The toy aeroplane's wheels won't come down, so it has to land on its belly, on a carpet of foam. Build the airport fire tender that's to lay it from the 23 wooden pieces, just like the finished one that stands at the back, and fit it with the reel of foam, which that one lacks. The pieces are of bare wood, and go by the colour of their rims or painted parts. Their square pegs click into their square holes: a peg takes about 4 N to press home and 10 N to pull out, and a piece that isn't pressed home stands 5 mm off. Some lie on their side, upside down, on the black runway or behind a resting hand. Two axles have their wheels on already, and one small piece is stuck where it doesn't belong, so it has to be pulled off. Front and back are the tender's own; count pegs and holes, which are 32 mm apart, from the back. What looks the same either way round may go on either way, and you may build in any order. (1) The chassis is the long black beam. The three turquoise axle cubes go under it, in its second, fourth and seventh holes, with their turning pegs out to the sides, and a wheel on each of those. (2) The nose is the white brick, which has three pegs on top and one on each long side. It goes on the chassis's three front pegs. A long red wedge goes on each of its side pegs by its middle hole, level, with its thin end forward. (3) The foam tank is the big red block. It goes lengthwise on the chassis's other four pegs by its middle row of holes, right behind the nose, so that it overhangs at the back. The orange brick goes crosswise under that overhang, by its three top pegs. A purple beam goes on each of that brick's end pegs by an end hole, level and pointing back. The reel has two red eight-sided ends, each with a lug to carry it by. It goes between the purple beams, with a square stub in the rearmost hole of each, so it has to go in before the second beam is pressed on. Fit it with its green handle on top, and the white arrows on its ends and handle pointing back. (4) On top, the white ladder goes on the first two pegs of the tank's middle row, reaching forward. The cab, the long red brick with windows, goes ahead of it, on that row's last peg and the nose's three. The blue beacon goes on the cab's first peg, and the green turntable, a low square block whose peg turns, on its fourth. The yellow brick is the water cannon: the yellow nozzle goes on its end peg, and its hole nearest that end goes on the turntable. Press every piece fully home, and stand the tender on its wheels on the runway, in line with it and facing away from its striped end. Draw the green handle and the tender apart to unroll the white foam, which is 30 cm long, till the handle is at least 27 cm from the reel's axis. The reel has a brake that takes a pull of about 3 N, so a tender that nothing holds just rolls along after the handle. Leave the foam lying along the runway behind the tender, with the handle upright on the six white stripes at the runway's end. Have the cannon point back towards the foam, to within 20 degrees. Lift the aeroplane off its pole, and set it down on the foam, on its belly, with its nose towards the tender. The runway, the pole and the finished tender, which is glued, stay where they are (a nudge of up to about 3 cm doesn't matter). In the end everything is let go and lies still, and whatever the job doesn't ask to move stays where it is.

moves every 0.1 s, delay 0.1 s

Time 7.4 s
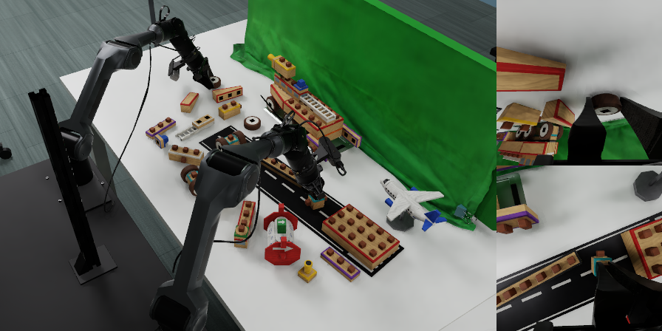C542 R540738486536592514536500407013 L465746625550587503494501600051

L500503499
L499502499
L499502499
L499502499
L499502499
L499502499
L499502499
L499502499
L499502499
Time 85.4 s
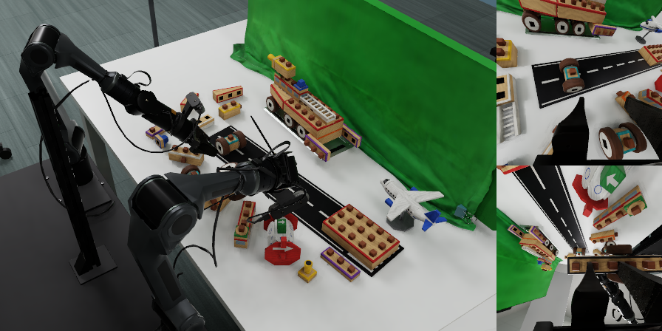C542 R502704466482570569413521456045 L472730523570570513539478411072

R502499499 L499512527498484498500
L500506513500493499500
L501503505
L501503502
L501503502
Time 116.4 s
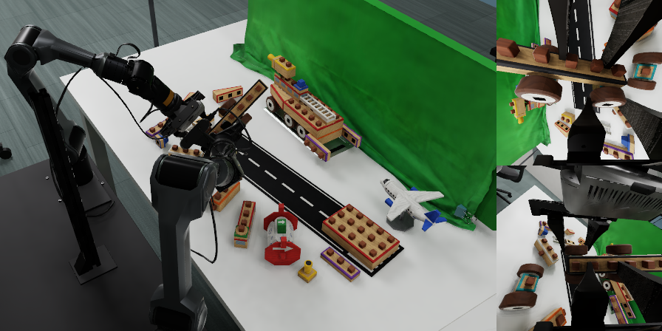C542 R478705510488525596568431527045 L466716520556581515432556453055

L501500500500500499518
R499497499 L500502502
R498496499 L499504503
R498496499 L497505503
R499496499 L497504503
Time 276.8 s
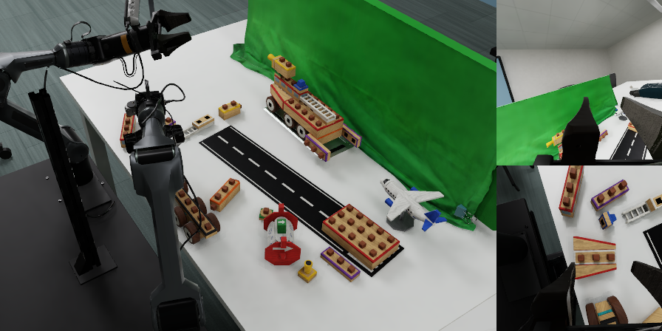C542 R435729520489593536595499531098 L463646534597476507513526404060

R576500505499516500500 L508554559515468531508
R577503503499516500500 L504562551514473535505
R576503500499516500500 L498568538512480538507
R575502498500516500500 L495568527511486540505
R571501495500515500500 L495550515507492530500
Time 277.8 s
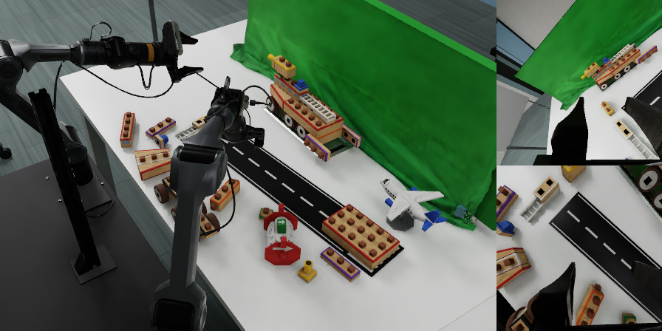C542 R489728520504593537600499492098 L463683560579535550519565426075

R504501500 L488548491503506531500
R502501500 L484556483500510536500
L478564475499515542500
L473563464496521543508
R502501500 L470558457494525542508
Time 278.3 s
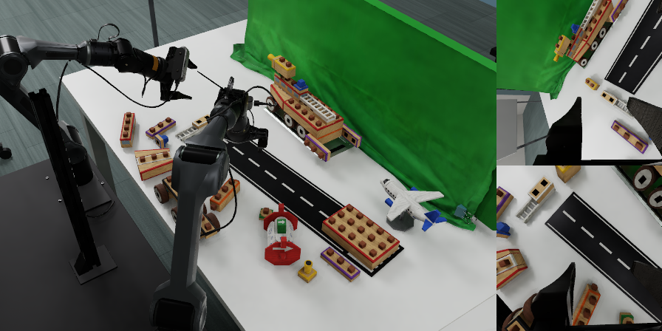C542 R490728519504593537600499491098 L456703555560567543479565427082

L468550450491529539508
L466544446489532536505
L464534442486535532506
L463527439483538529500
L464526441482537525506
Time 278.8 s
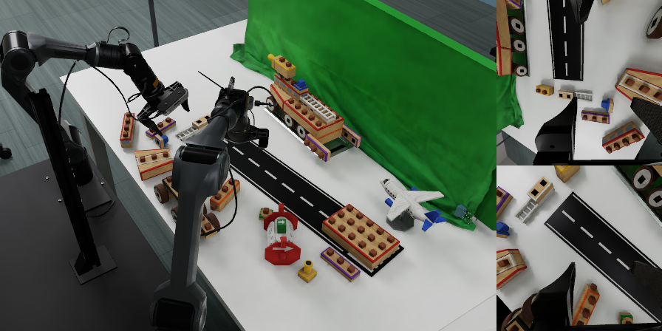C542 R491728519504593537600499491098 L442722533527596508422526443095

L464529443482535523500
L472533461487524516500
L477538476492513512500
L484528488496506507500
L491516494498503504500
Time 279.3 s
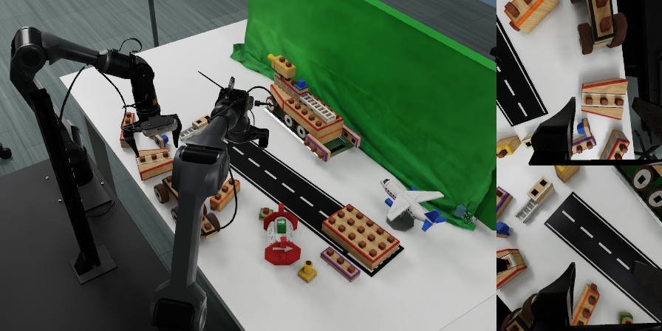C542 R491728519504593537600499491098 L434732519508599486406502465099

L495507496499503502500
L495505496499502502500
L495504496
L494504497
L495504497
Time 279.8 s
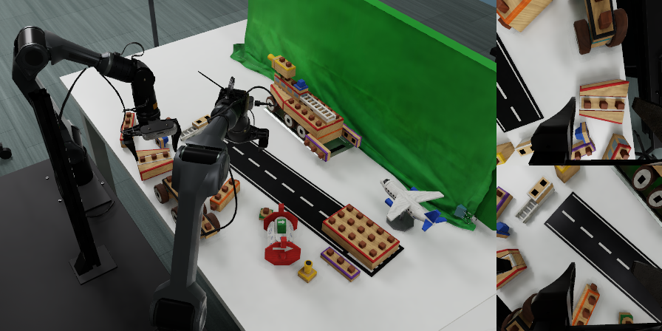C542 R491728519504593537600499491098 L433734519507599486406501466099

L496503497
L498502498
hold
hold
hold
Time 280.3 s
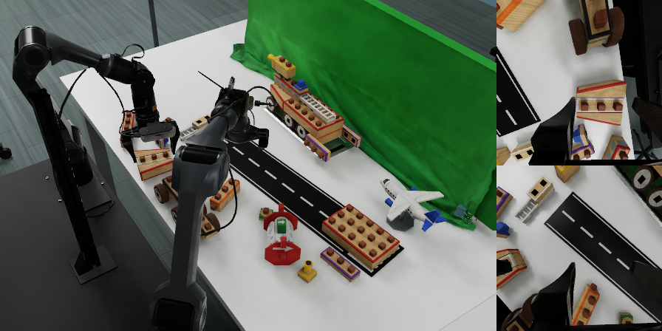C542 R491728519504593537600499491098 L432735518505599485406500467099

L500503500
L500506500
L501508499
L502508499
L502506499
L501504500
hold
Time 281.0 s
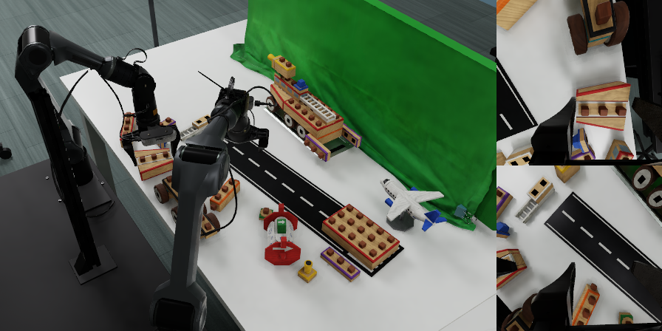C542 R491728519504593537600499491098 L432738517505599485406499467099

hold
hold
hold
L501506500
L502511499
L502513498
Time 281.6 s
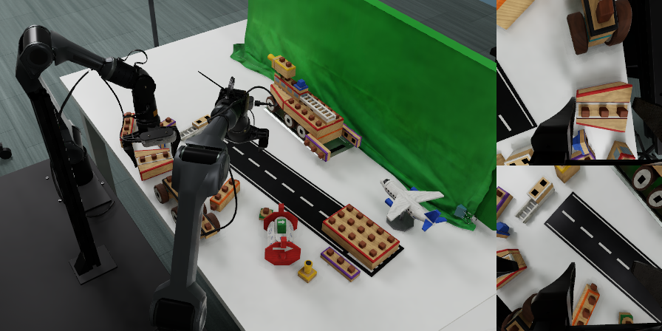C542 R491728519504593537600499491098 L432740517505599485406499467099

L502510498
L501508498
L501508499
L501508499
L501509499
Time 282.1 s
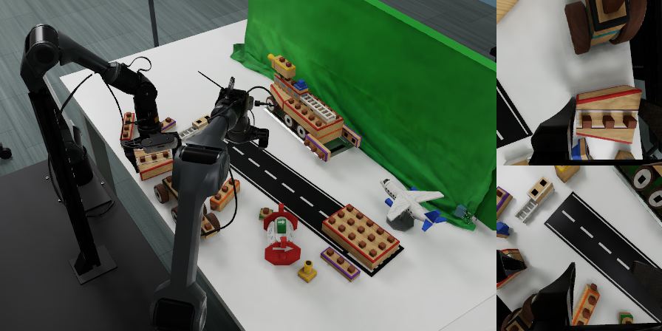C542 R491728519504593537600499491098 L433744517505599485406499467099

L501508499
L501505499
L500502499
L500501500500500500460
L500500500500500500460
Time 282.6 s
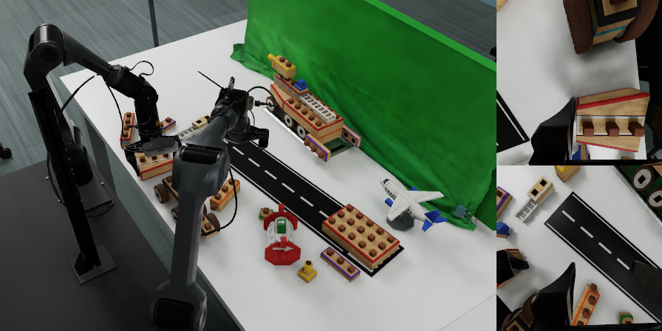C542 R491728519504593537600499491098 L433746516505599485406500467097

L500500500501500500460
L500500500500500500460
L500500500500500500460
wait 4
R498493495501496498500
R496486489502491495500
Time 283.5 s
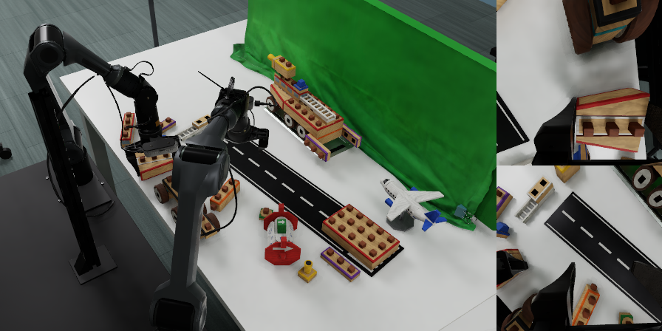C542 R491728519504593537600499491098 L433746516505599485406500467095

R493475476504483490500 L500489500
R489464466506477486500 L500478500
R486461457508472483500 L507460497502488502490
R484462452508469481500 L513445494503477504490
R482469446508468479500 L519448491503465504490
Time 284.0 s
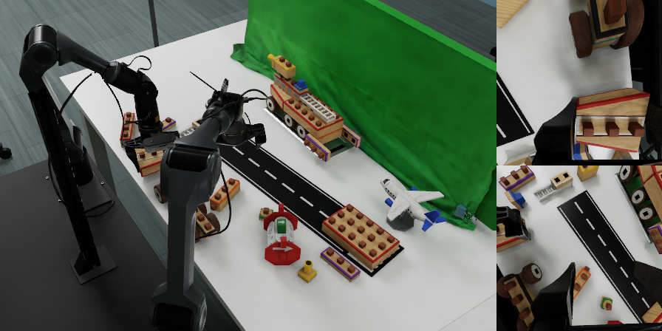C542 R488718506507590544597484517098 L434740515505599486408499462095

R481475443508469478500 L520457489503459503490
R480483440508469478500 L522467487503456502490
R480489438508470477500 L523472486504455501490
R481497439507471477500 L525475485503454500490
R482502441507473478500 L526478485503454500490
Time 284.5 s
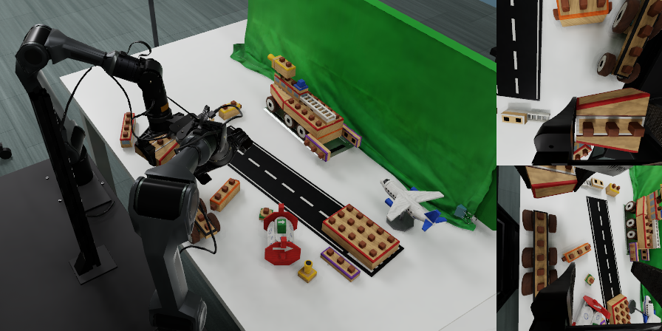C542 R482709481510582557572455553098 L444726509507600494442499418095

R485506452506478482500 L525479481500454498490
R487507462504483485500 L525479477499453496490
R492504479503490492500 L522480475498453494490
R496501490502495496500 L521482474498453494490
R498499497501498498500 L515492476499453496490
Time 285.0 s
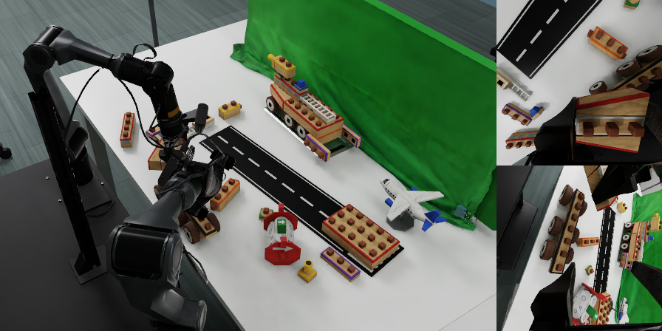C542 R477711465510576564545439565098 L454719498513599499503499400095

R499499498 L509501478499453497490
R499500498 L502514484501462499490
R499500498 L499523490502470500490
R499500498 L500520496502484499490
L502514499502493498490
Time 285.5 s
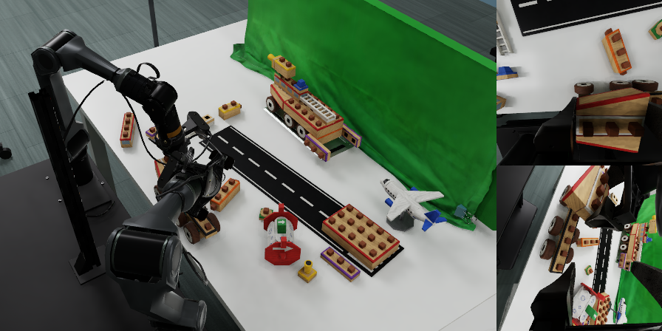C542 R476711464510576565544439565098 L455725490511599507554500416095

L504504500501498497490
L505499501501500497490
L504497502
L504497502
L504496502
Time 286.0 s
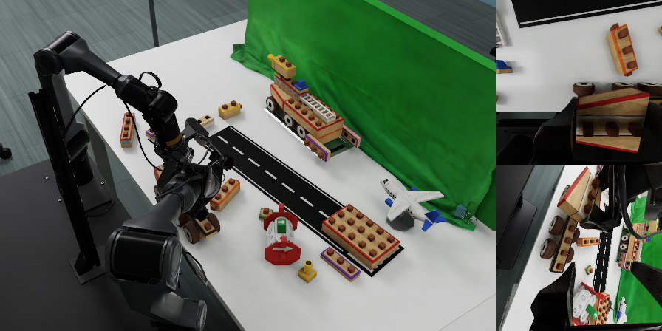C542 R476711464510576565544438565098 L455728489511599508556501417095

L504496502
L503497502
L503497501
L502497501
L502497500
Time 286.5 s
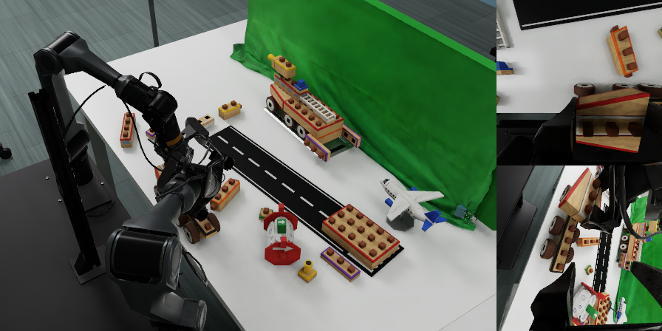C542 R476711464510576565544438565098 L455728490512599509556501417095

L502498500
L501498500
L501498500
L501498500
L501498500
L501498500
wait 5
L501499501499498500490
L501497502498497500490
L501500501499498499490
L499504499
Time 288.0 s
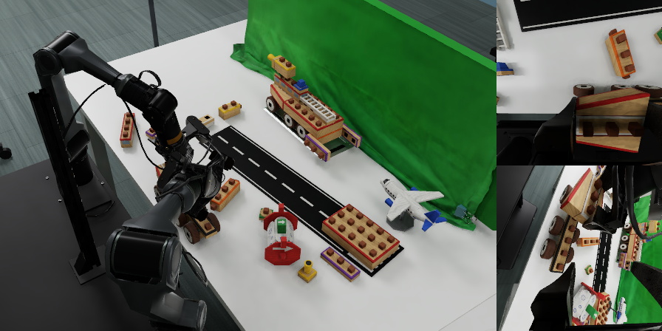C542 R476711464510576565544438565098 L456727490513599509557500418095

L498507498500500500490
L497508499
L496507500
L496506500
L495506500
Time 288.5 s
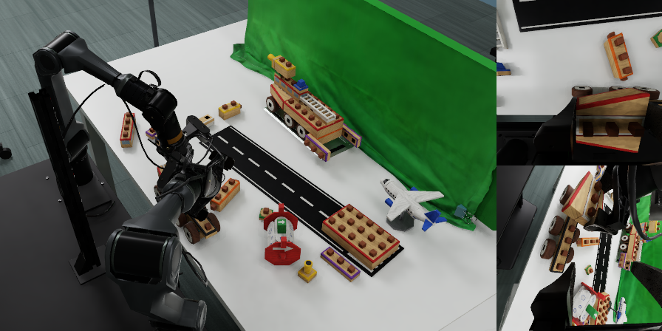C542 R476711464510576565544438565098 L457727490515599508558498418095

L495506500
L496506500
L496505500
L498504500
L499503500
hold
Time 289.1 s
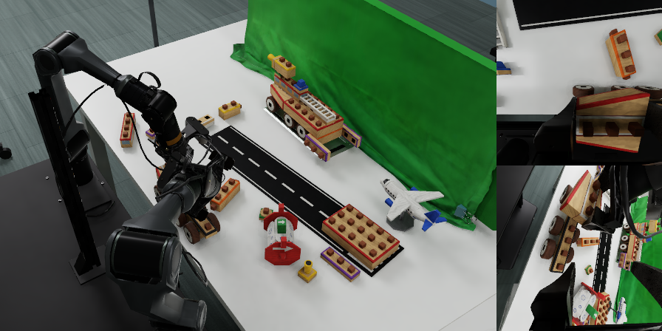C542 R476711464510576565544438565098 L456728490514599509557499418095

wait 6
L499497501
L499493502499500501490
L499496501
L499500500500500500490
L500500499
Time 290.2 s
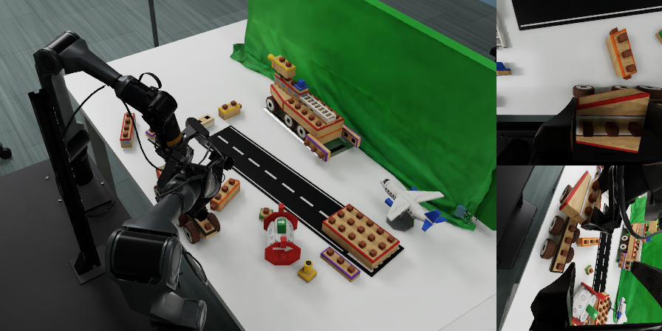C542 R476711464510576565544438565098 L456728490514599509557500418095

L499501499500500500490
hold
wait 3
L500501500
L500503500
L500503500
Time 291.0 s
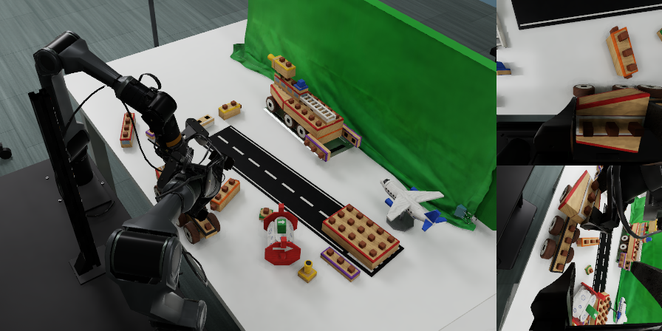C542 R476711464510576565544438565098 L456729490513599509556500417095

L500504500
L500503500
L500503500
L500502500
hold
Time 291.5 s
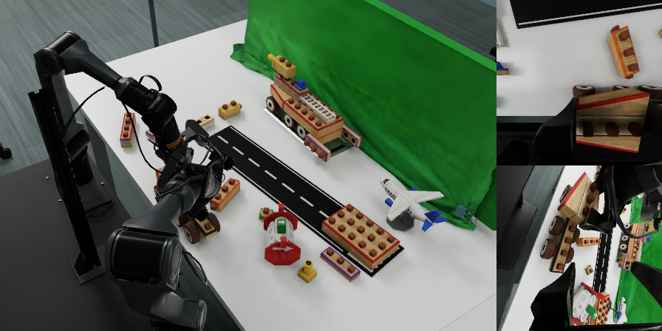C542 R476711464510576565544438565098 L456730490514599509556500417095

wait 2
L500502500
L500504500
L499505501
L499506501501500502490
L498508501
L497509501501500503490
L496511501501500504490
L496512502501500504490
L495514502502500505490
L494515502502500506490
L494517502502500506490
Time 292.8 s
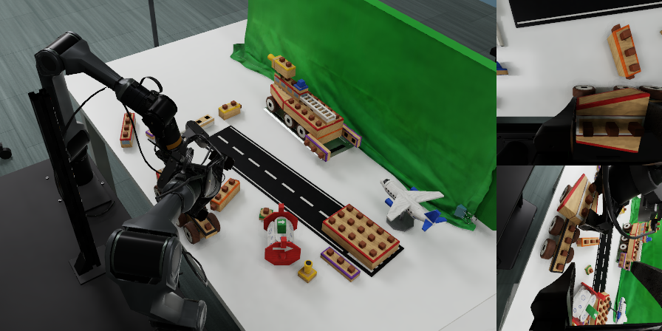C542 R476711464510576565544438565098 L456731490513599509557500418095

L493518503502500507490
L492519503502500507490
L491520503502500507490
L492518503502499507490
L491517505503499507490
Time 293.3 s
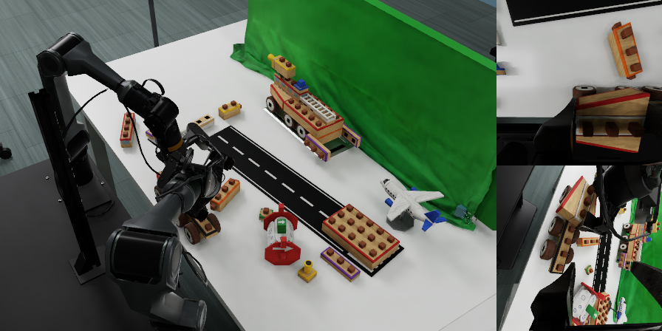C542 R476711464510576565544438565098 L456732489513599509557500418095

L492513504502500505490
L494509504501500504490
L493510504502500504490
L493510504502500504490
L493510504502499504490
L493510504501500504490
L493510504501500505490
L493510504502500505490
L493510503501499504490
L493510503501499504490
L494510504501500504490
L494510504501500504490
L493510504501500504490
L493510503501500504490
L493510503501499504490
L497504502501500503490
L500498501500500501490
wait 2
L500499501500500501514
L500500501500500501505
hold
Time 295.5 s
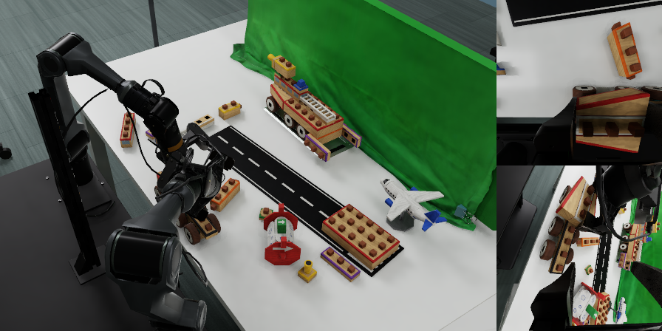C542 R476711464510576565544438565098 L456732489512599509556501417097

L501498500
L501496500
L501497500
L501497500
L500497500
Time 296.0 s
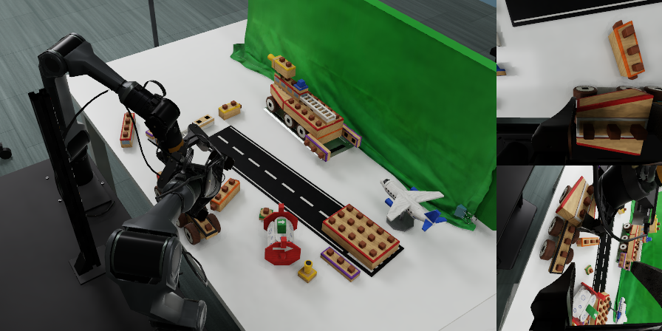C542 R476711464510576565544438565098 L456733489512599510556502417098

L500498499
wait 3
R508499505499506504500
R517498509498512507500
R535497517496525514500
R550498523494535520500
R563501523494542524500 L499492499
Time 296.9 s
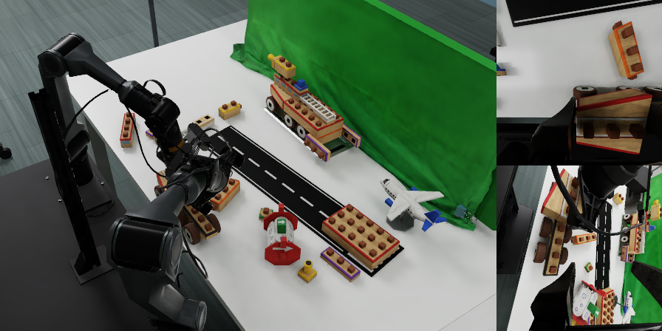C542 R483710468514578561560444557098 L456732489512599510556501417098

R570505520494546524500 L498485499
R573510513495547524491 L497480498
R574513508496548523491 L496479497
R575516500496547521489 L496474499499500499500
R575519495497546520493 L496470501498499497500
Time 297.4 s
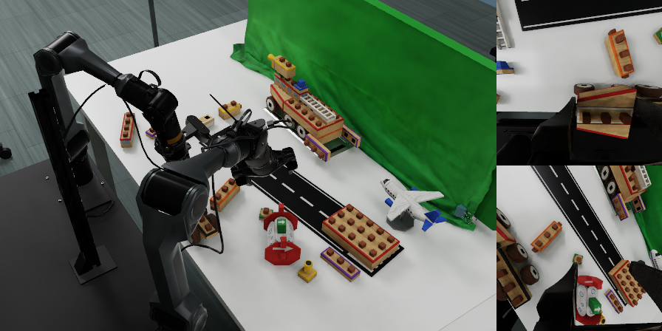C542 R515713476522588542597476499087 L456724489513599509557500418098

R574522488497545519490 L503478520498493497500
R572524484497545518493 L510489538499486498500
R566525478497543516490 L511497542500485499500
R562526475497541514493 L509500537500487499500
R549522476498533511484 L505500522500493499500
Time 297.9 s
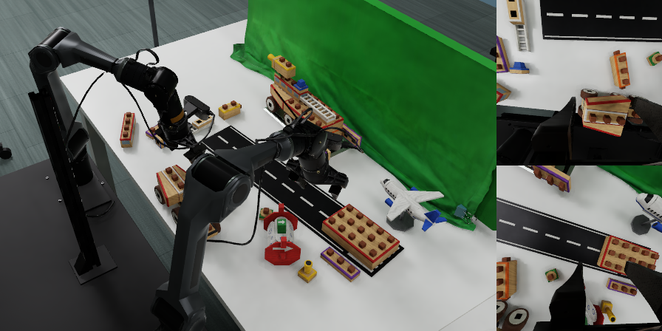C542 R544722470522595524581496441071 L458718501515599509570496428098

R538519479498527509486 L503501510500497500500
R521511486498515506493 L502501503
R510506492499507503500
R504503496
R502502498
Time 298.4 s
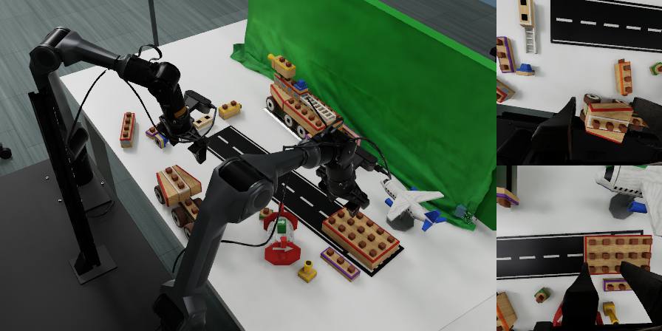C542 R553726465520596518565501424058 L459718503515598509572496430098

R502502498
R502502498
R502501498
R502501499
hold
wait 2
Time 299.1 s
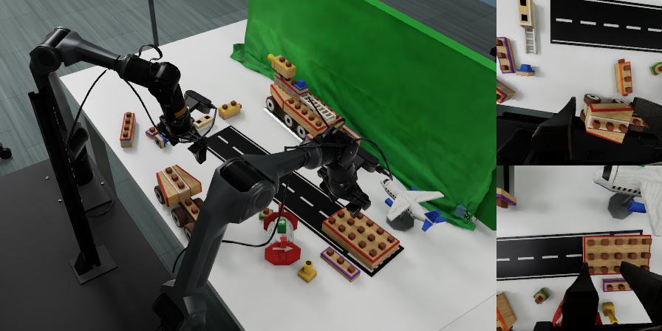C542 R554727465519597517565501424058 L459718503514598510571496430098

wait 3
R502509501
R503517502
R504521503
R503516502
R502514502
